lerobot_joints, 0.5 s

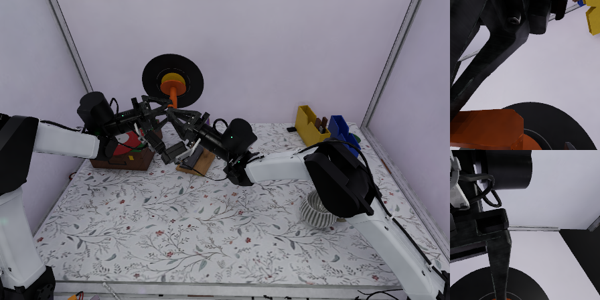R joints 51 143 109 64 -18 -99, 386 156 302, 29 84 47, -42 -33 85, 14. L joints -11 107 62 59 57 104, 445 174 282, 36 -92 11, 42 6 -91, 51. Camera -166 -6 654, 76 3 -65, 3 -100 -2
{"right_j1.pos": 51.2, "right_j2.pos": 143.4, "right_j3.pos": 109.0, "right_j4.pos": 64.4, "right_j5.pos": -18.2, "right_j6.pos": -98.9, "right_grip.pos": 15, "left_j1.pos": -10.7, "left_j2.pos": 107.3, "left_j3.pos": 62.1, "left_j4.pos": 58.8, "left_j5.pos": 57.5, "left_j6.pos": 103.8, "left_grip.pos": 54}

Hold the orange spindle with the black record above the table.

{"right_j1.pos": 51.2, "right_j2.pos": 143.4, "right_j3.pos": 109.0, "right_j4.pos": 64.4, "right_j5.pos": -18.2, "right_j6.pos": -98.9, "right_grip.pos": 0, "left_j1.pos": -11.8, "left_j2.pos": 106.6, "left_j3.pos": 63.4, "left_j4.pos": 58.2, "left_j5.pos": 55.8, "left_j6.pos": 105.5, "left_grip.pos": 54}
